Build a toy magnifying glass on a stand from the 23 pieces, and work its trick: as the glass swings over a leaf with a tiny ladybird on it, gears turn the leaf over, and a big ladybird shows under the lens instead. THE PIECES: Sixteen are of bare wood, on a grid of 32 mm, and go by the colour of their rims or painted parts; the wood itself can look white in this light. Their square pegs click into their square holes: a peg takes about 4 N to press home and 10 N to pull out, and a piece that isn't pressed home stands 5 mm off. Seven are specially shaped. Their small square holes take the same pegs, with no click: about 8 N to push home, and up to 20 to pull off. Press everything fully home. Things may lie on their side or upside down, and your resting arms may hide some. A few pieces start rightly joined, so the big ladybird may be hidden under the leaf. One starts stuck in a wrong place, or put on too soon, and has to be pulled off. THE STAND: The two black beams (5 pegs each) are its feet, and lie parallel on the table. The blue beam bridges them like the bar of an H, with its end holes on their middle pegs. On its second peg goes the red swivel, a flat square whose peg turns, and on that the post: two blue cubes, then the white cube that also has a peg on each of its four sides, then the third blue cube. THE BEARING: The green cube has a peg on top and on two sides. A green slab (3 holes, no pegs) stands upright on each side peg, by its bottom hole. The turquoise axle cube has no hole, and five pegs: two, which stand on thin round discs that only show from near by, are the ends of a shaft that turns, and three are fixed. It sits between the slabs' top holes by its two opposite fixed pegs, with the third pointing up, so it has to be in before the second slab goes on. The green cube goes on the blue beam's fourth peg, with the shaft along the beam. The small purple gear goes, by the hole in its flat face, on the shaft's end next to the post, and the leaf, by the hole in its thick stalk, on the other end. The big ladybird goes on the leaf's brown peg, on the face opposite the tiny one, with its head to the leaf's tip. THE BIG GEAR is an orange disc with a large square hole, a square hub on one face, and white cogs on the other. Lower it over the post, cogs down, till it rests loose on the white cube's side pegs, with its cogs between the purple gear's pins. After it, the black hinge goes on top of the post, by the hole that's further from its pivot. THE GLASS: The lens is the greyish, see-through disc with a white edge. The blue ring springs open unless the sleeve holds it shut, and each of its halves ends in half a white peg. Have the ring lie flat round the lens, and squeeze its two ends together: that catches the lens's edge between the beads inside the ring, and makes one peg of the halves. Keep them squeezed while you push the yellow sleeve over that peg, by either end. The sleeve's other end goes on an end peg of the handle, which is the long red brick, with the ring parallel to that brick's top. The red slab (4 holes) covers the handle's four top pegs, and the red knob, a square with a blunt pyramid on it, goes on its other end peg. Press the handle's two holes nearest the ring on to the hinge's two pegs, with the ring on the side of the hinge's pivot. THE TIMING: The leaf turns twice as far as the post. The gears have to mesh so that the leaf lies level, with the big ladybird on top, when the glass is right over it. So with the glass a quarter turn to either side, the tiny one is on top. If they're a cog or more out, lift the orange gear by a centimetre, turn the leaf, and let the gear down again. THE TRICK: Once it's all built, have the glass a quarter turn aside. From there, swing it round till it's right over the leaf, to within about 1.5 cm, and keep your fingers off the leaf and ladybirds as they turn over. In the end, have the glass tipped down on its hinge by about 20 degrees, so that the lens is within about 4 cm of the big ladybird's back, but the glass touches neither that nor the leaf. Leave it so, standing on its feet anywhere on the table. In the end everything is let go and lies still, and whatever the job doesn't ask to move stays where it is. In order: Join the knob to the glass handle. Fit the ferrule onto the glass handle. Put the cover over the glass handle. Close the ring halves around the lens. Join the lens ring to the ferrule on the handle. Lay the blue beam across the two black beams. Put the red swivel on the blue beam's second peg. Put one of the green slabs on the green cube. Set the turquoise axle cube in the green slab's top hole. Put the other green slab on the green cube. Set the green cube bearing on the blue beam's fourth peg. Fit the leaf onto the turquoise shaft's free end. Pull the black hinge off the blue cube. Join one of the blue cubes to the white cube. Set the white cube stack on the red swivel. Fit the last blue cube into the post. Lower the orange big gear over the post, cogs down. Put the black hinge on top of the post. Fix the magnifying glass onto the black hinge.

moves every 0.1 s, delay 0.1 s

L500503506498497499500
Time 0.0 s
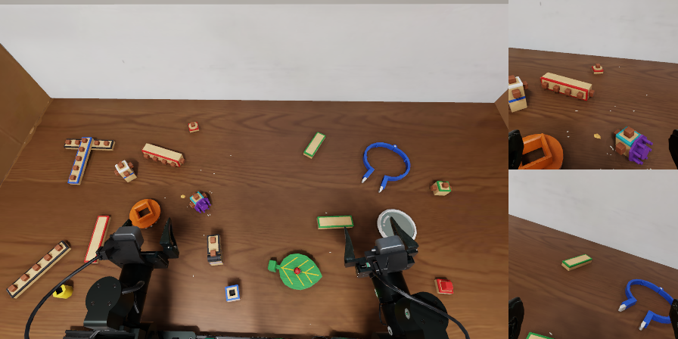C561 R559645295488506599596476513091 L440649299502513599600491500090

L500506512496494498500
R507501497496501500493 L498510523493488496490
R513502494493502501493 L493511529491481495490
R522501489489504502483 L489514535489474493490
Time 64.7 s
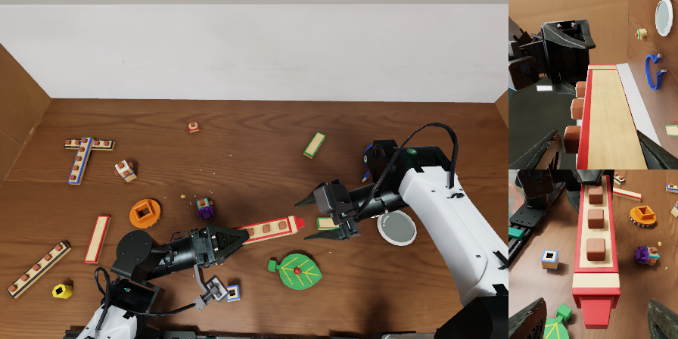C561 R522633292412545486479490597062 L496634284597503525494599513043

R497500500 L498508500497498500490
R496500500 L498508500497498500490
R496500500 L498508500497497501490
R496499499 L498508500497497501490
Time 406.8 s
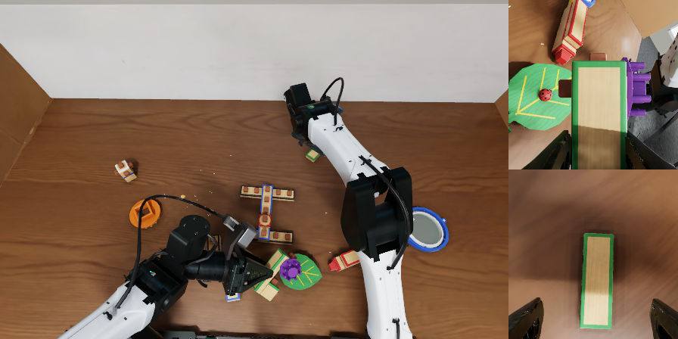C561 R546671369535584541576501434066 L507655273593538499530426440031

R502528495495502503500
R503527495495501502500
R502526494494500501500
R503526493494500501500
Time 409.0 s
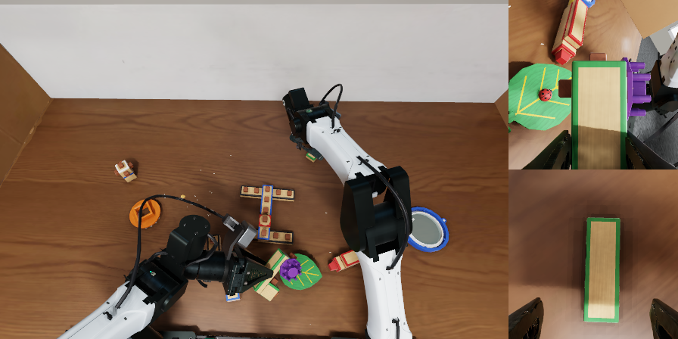C561 R544675367532586540575503434066 L507655273593538499530426440031

R504511499
R504511499
R504508500
R503505500
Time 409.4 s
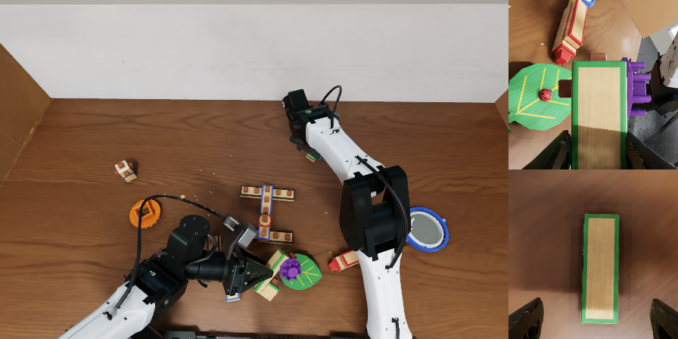C561 R545677367532586539575502434066 L507655273593538499530426440031

R503505501
R503505501
R503505501
R503504501
R503504501
R503505501
R503504501
R503504501
R503504501
R503504501
R505512502498500500495
R507520503498501499495
R506518503
R506518504
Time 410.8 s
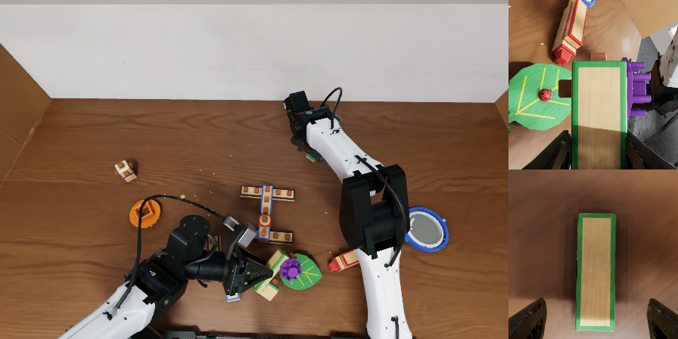C561 R546680367533587537574500433062 L507655273593538499530426440031

R506515505
R507515505
R507517503
R505517502497499499500
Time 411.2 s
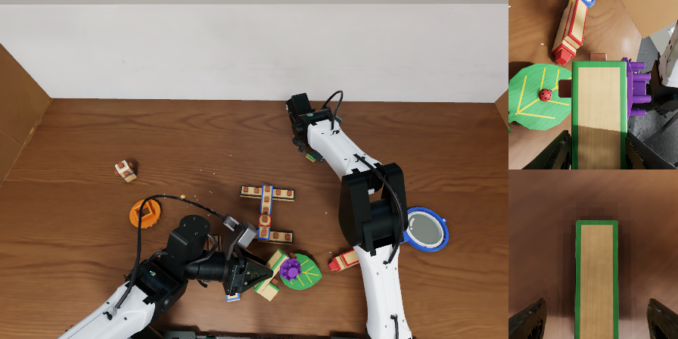C561 R548683369533587537573501432062 L507655273593538499530426440031

R504516502497498499500
R503512503
R503506507501498500500
R503501510502498501500
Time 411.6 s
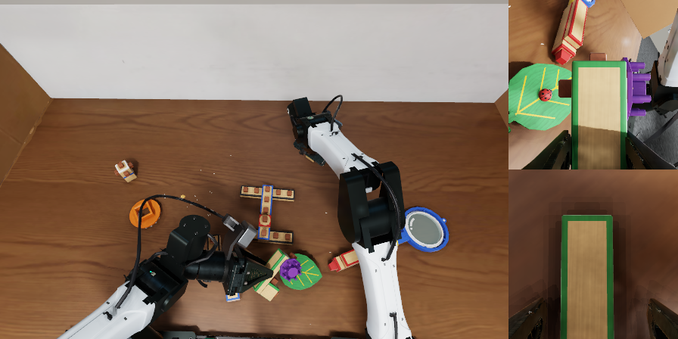C561 R549687369534587535573499431062 L507655273593538499530426440031

R503502507
R502502505
R500502505
R499501505
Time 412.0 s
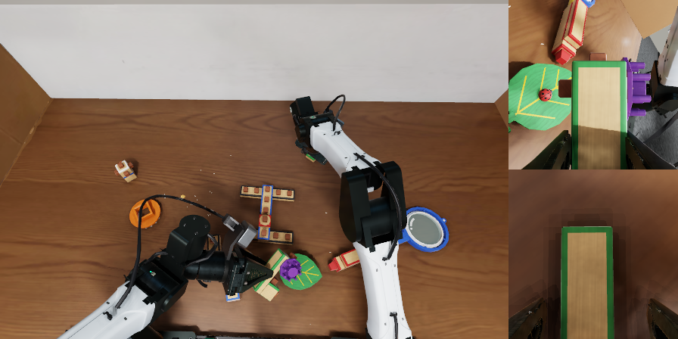C561 R550687370533587536573501431062 L507655273593538499530426440031

R499501505
R498500505
R499500505
R499500505
R499500505
R499500505
R499500505
R499500505
R499500505
R499500505
R499499505
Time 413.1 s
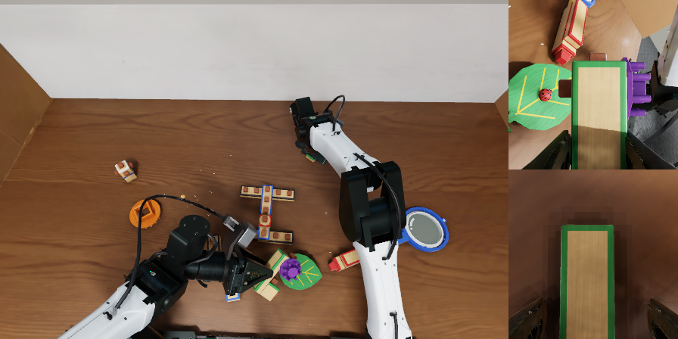C561 R550688370533587535573500432062 L507655273593538499530426440031

R499498505
R499498505501499500460
R499498505501499500460
R500499503501499500460
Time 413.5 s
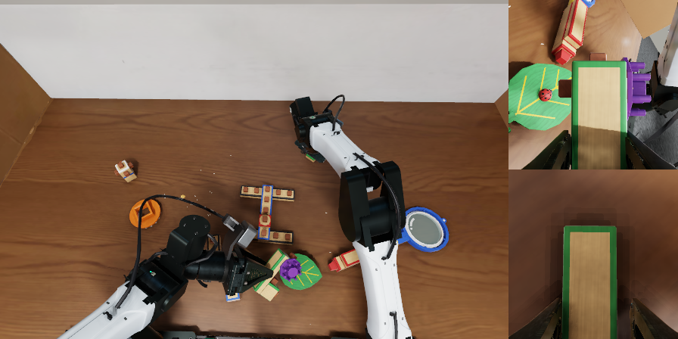C561 R550688370533587536573500432036 L507655273593538499530426440031

R500499502501499500470
R500499502501499500470
R500500500500499499470
hold
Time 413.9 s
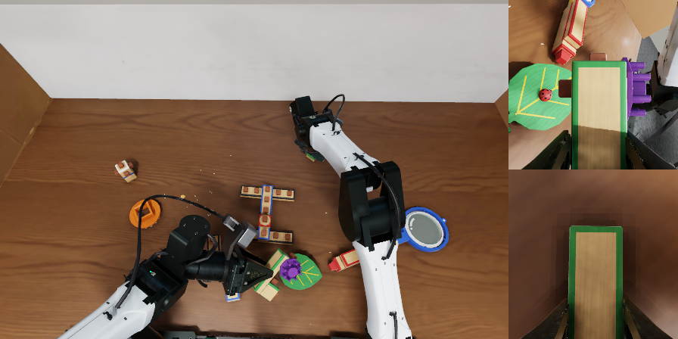C561 R550687371533587537573501432031 L507655273593538499530426440031

hold
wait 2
R500486500501500500490
R500472500
R498464492502500504490
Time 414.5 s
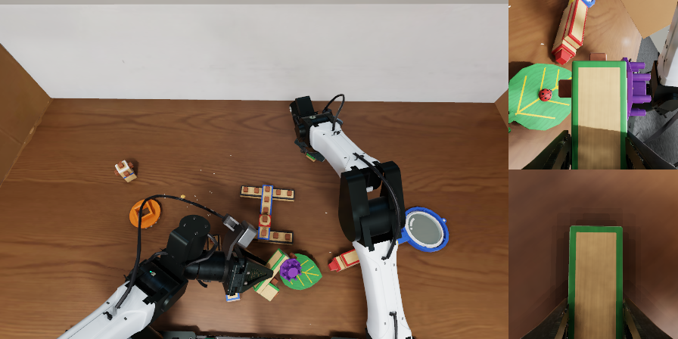C561 R550687370533587536574500433031 L507655273593538499530426440031

R495457488505500508490
R490453473507499515490 L495495506498498498490
R486450463509499521490 L489490513496496497490
R482450453509499526490 L485486517490493495490
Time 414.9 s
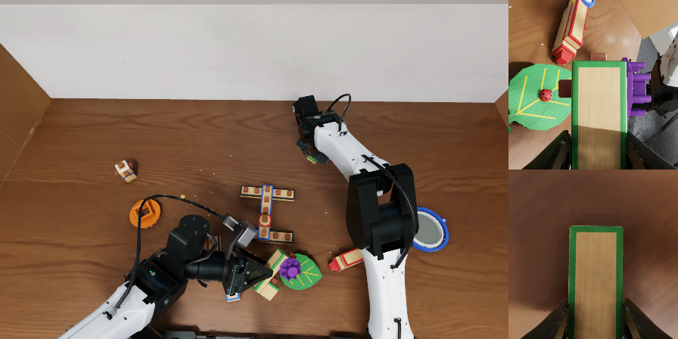C561 R548681364526589537575506434031 L506655274593538500530425441031

R480454447509499530490 L484481519486491493490
R478458443508499532490 L485474520482489491490
R477461441507499533490 L484472520479488489490
R475461442506498533490 L486469519477488488490
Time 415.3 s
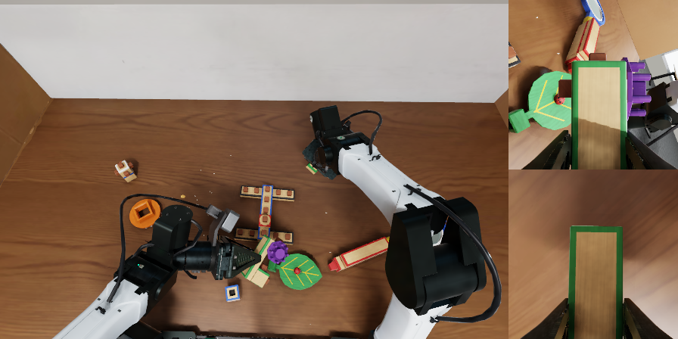C561 R544668348502588547571532437031 L500653281594534507534416457031

R475461442506498533490 L487468519476489487490
R475462442506497533490 L490466518475489486490
R475462441506497534490 L491466517475489485490
R475463441505497534490 L493467515473490485490
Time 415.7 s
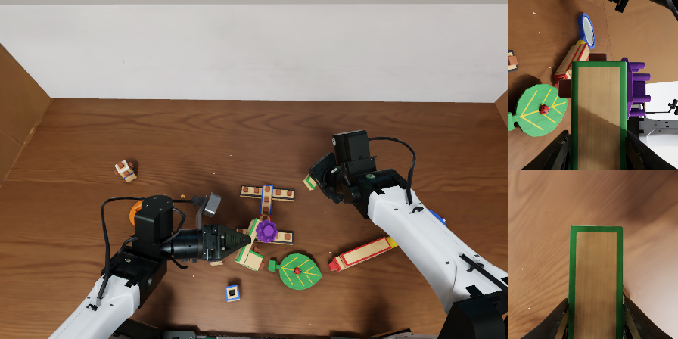C561 R539658332479581554561555442031 L495647287595527513530407479031

R475464440505497534490 L493467514471490485490
R474465439504496534490 L496467513471491486490
R473466438504495534490 L498466512472491486490
R473466439503494533490 L501468510476492487490
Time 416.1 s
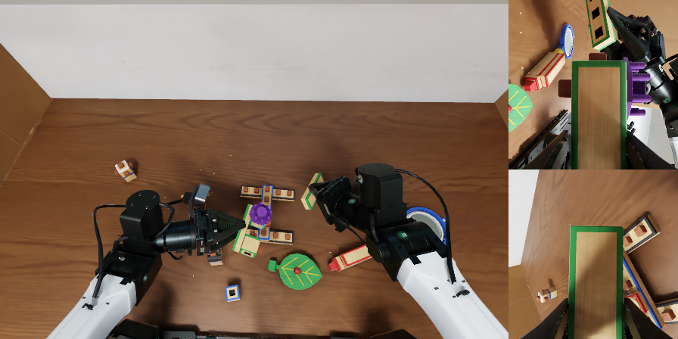C561 R532645313452561563538579452031 L493639292597518519516402511031

R474468438502494533490 L503471507478493488490
R476472443501494531490 L505476506481495491490
R479476447499495528490 L507480506485495493490
R480485461497496521490 L506484505491496496490
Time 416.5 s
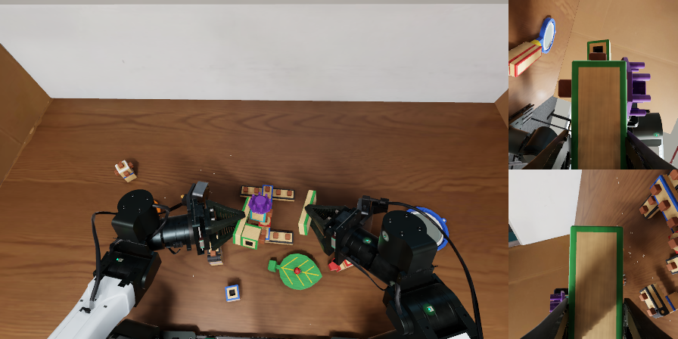C561 R525633296434536566513592463031 L494633293597512521505405532031

R481491473496497516490 L503487506496496497490
R481503489494499509490 L501488506499496498490
R482510498494501505490 L501489505501497499490
R484507503495503503490 L500494504500498499490
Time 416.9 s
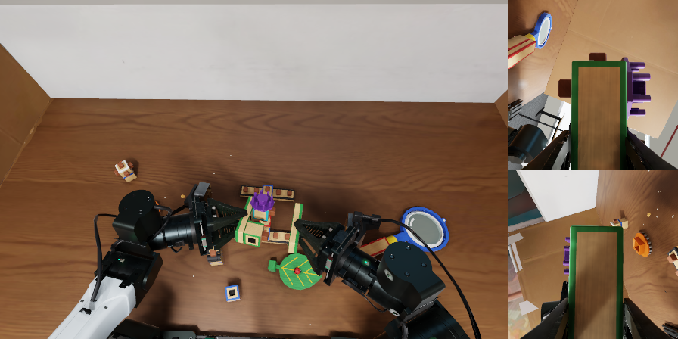C561 R518628288425524562501594465031 L495632293597512522502408538031

R487504505496504502490 L499499503500498500490
R494501504498504502490 L499499503
R498498502499503502490 L499499503
R500497500 L499499503
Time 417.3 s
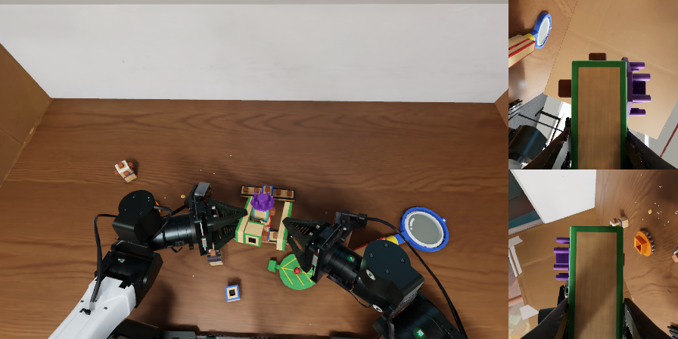C561 R514630289426525563500593462031 L495632293597512522502408538031

R499497498 L500499502
R499497498 L500499502
R499497497 L499499503
R498497497 L499499503
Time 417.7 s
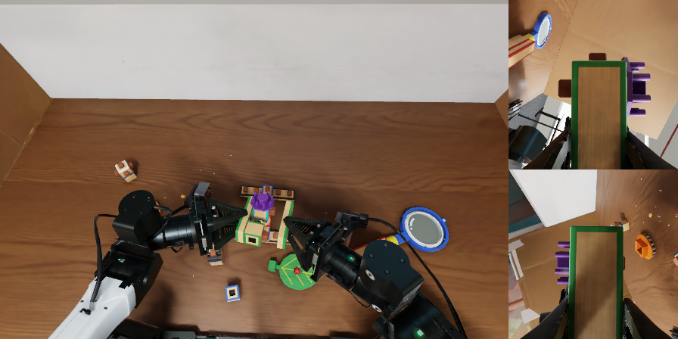C561 R514630290427526564499592462031 L495632293597512522502408538031

R498497497 L499499502
R498497497 L500499502
R498497497 L500499502
R498497497 L499499502
R499497498 L499499502
R499497498 L499499502
R498509497498500499490 L499499502
R498518496497501498490 L500499502
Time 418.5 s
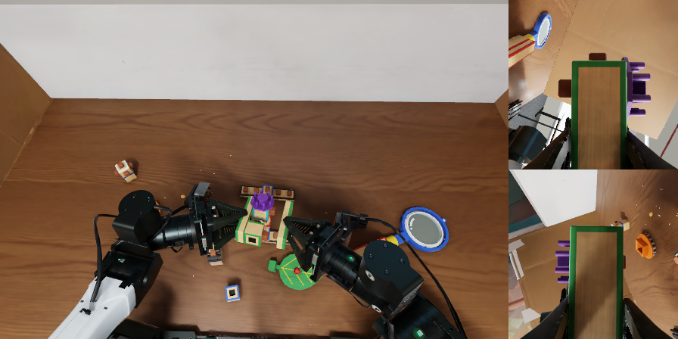C561 R514630290427525564499592462031 L495632293597512522502408538031

R498522496496502497490 L500499502
R498519496497502498490 L499499502
R497510497498503499490
R496496500501502501490
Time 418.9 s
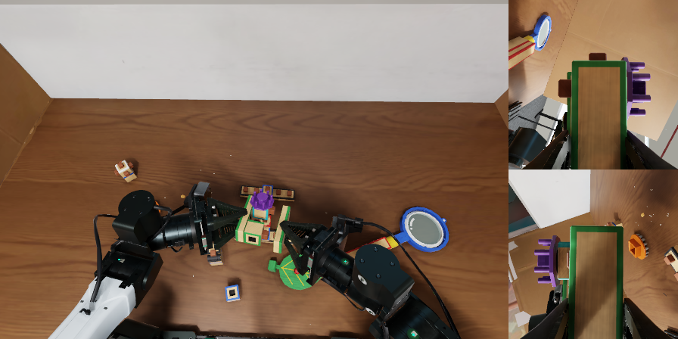C561 R512633289428528564501592460031 L495632294597512523502408538031

R495485503503502503490
R495485503502502503490
R495486501502501503490
R496486501502501503490
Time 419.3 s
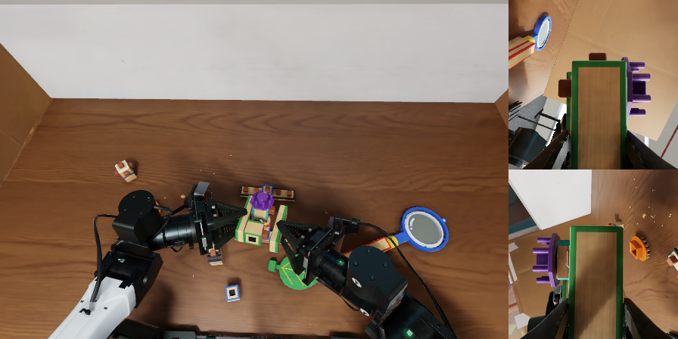C561 R511633289429528565500592461031 L495632294597512523502408538031

R497487501502501503490
R498488501502500503490
R498487500502500503490
R499488500
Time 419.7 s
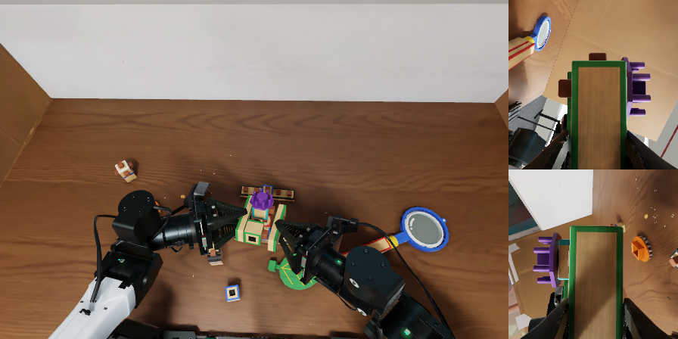C561 R510633289429527565500592461031 L495632294596512524502408538031

R499488500
R499488500
R499488500
R499488500
R499488500
R499490499
R499494499
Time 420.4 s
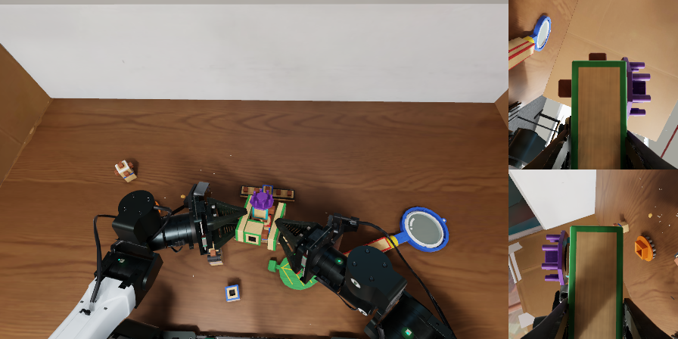C561 R510631290429526566499593462031 L495632294596512524502408538031

R499496499
R500497499
R500497499
R499497499
R499497499
R500497499
R500497499
R499497499
R499497499
R500497499
R499495500
R498493500
R498494500
R498498500
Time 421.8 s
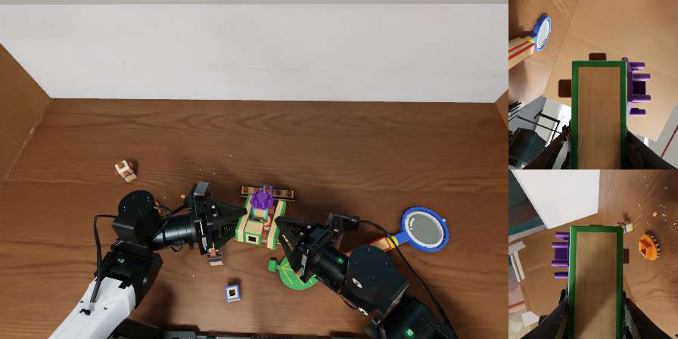C561 R510629290429524566497593463031 L495632294596512524502408538031

R498500500
R497500500
R496499500
R496498500
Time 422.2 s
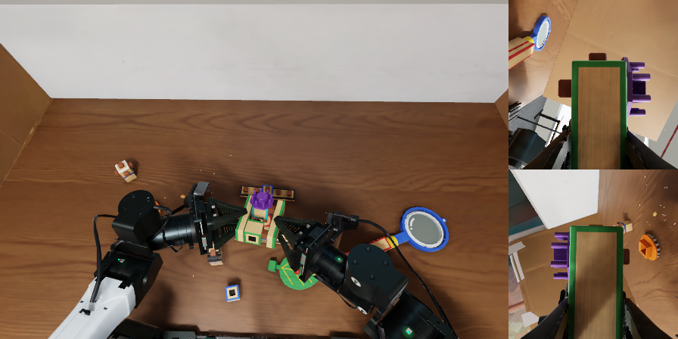C561 R509629290429525566498593462031 L495631294596512524502408538031

R497498499
R498498499
R498498499
R498498499
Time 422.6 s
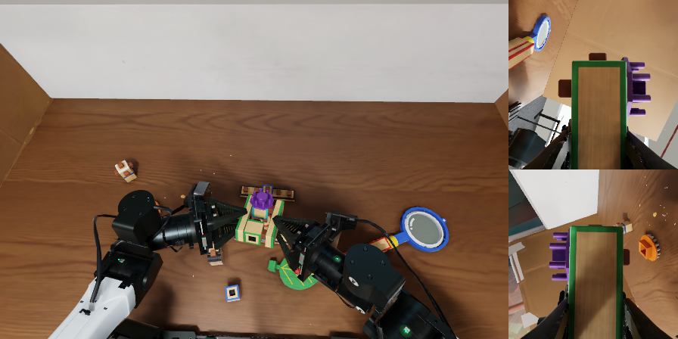C561 R509629290429525566498593462031 L495631294596512524502408538031

R498498499
R499498499
R499498499
R499498499
R499498499
R499498499
R499498499
R499498499
R499498499
R497499500
R494501501501499501490
R486499497501495502490 L505498493500504499490
R480499492500491503490 L509497485500508498490
R476498486500488503490 L513496477500513498490
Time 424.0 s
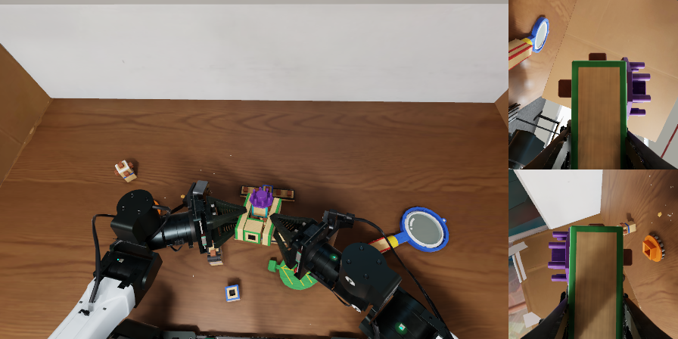C561 R507629291429523567496593464031 L495631294596511525501407537031

R472497480500484503490 L518496469500518497490
R469497475499480503490 L521495461500522497490
R465497470499476504490 L524495455500526497490
R466498469498476504490 L524496454500527497490
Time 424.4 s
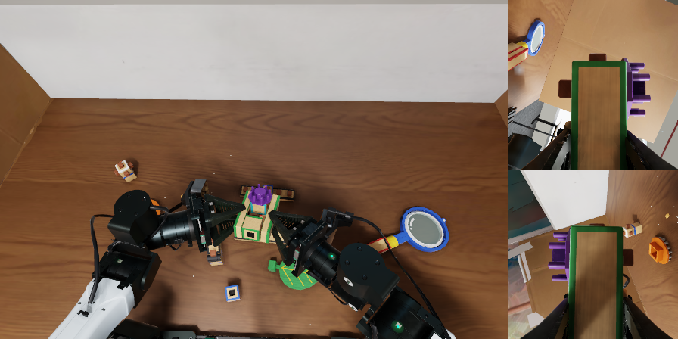C561 R507627292430521568495594466031 L494629295596510527500407536031

R466499469498476503490 L524496454500527497490
R473501474498481502490 L520499462499522498490
R478503479497484501490 L516501469498518499490
R482504482497487501490 L514502474498515499490
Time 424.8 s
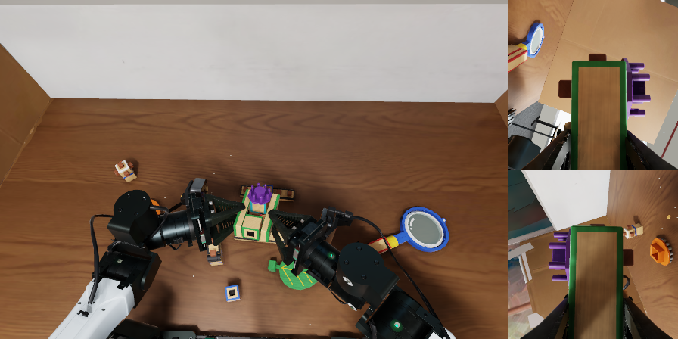C561 R507627293430521569494594466031 L494629296596510527499407536031

R484504483497488500490 L513503476498514499490
R487505486497489500490 L511504480498512499490
R489505488497491500490 L510505483498510500490
R491506489497492499490 L508506485497508500490
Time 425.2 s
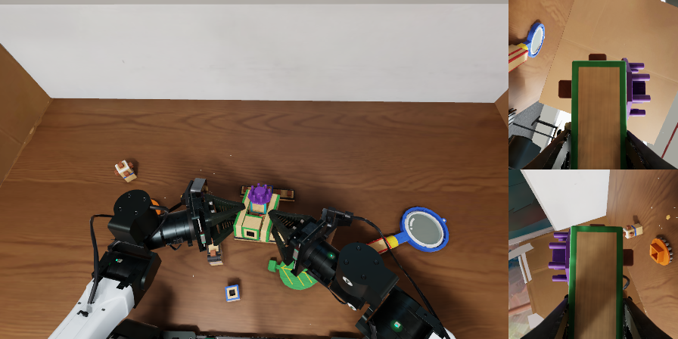C561 R507628292430521569495594466031 L494629296596510527500407536031

R493506491498494499490 L507506488498507500490
R495505493498495499490 L505505490498505500490
R497506494499496498490 L504506493498504500490
R498506495499497498490 L503506495498503500490
R498506495499497498490 L503506494498503500490
R498506495499497498490 L503506494498503500490
R498507496498497498490 L503506494498503500490
R498507496498497498490 L503506494498503500490
R498507495499497498490 L503506494498503500490
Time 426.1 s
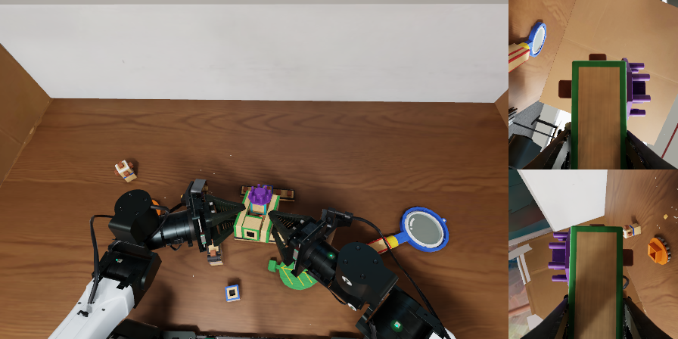C561 R507628292430522568495593465031 L494630295596511527500407537031

R498506495499497498490 L503506494498503500490
R498507496499497498490 L503506495498503500490
R498507496499497498490 L503506495498503500490
R498506496499497498490 L502506495498503500490
R497506495499497499490 L502506495
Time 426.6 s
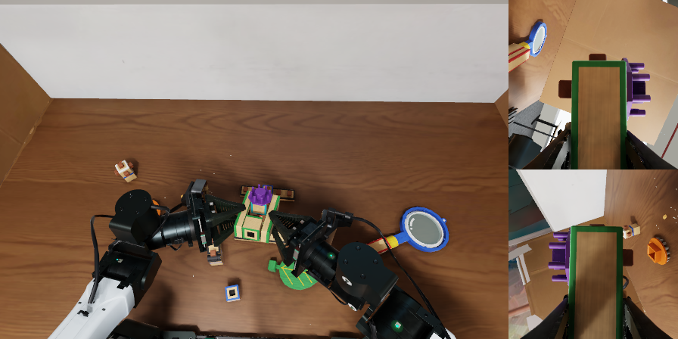C561 R507628292430522568495593464031 L494630295596511527500407538031

R497506496499497499490 L502505495
R498506496499497499490 L502505495
R498506495499497499490 L502505495
R497506495499497499490 L502505495
R497506496499497498490 L502505495
R497506496499497498490 L502505495
R497505495499497499490 L502504495
R497504496500497499490 L502504495
R497504496500497499490 L501503495
R497504496500497499490 L501503496
R497504496500497499490 L502503495
R497504496500497499490 L502503495
R497504496500497499490 L501503496
R497504496500497499490 L501503496
R497504496500497499490 L502503495
R498504496500497499490 L502503495
R498504496500497499490 L501503495
R488500492500492499490 L508500486500508499490
R478497488500487499490 L514497476501514498490
R470494482500482501490 L519494467502519497490
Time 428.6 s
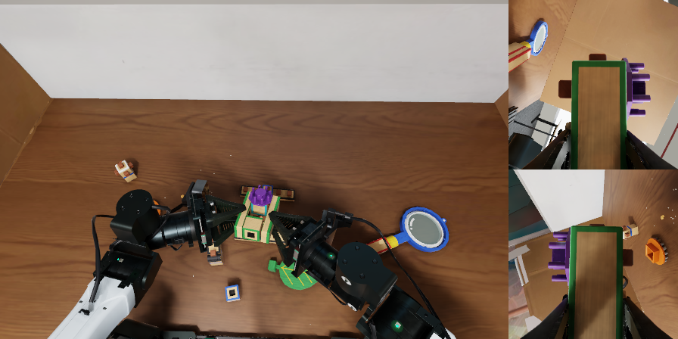C561 R507629292431523568496593464031 L495631295596511526500407538031

R463491475500478503490 L523490457502525496490
R457490469500474504490 L526488448503529496490
R453488463498470506490 L529486440502534495490
R454489463498471506490 L529486440502534495490
